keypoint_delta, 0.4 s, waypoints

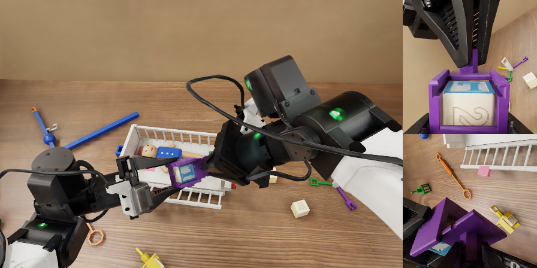R 0 432 257, -65 74 18, 71 68 -18, 15. L -64 453 257, 95 6 30, 20 63 -75, 42. Camera 703, -3 80 61, 100 4 0

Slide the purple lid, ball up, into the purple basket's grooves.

R498499496518515506497493511 L500502499498492509503508492
